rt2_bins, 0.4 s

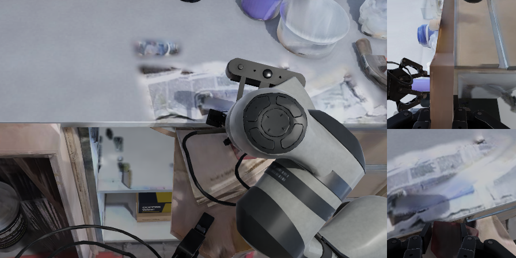R 194 -216 13, 53 -17 -83, -30 -96 0, 43. L 23 -137 -43, 82 -58 0, 0 0 -100, 23. Camera -250 -2 696, 53 -15 -83, -8 -99 13

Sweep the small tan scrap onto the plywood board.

0 96 131 146 125 112 167 132 128 128 128 128 128 128 254
